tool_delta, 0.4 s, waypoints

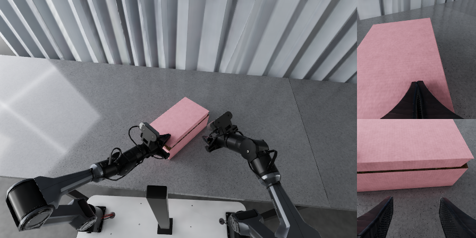R 143 661 377, -44 68 59, 78 -4 62, 50. L -26 705 386, 65 34 68, 73 -4 -68, 0. Camera 834, 2 83 56, 100 -3 0

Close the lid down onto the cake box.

R502495500504500502499 L469506507498501506500
